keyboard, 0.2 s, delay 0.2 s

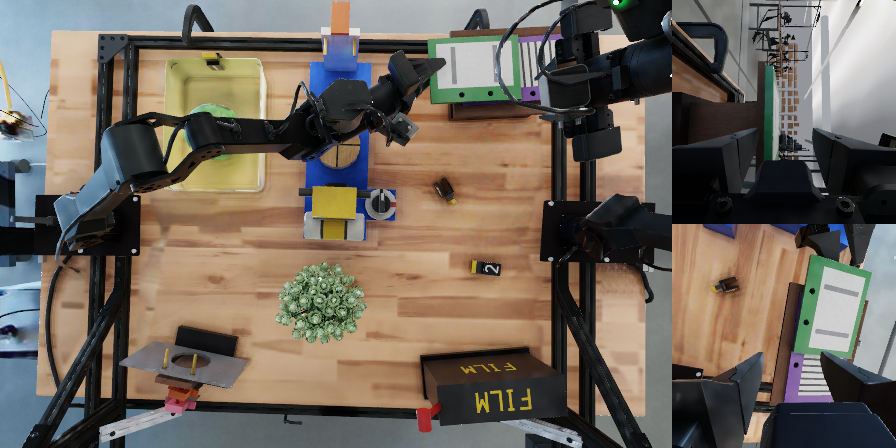R 286 507 196, -21 96 17, -21 -22 95, 47. L 153 596 272, 87 1 49, 0 -100 1, 46. Camera 737, -2 100 3, 100 2 0

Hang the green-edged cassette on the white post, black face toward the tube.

L> d3 f1 w2 x1
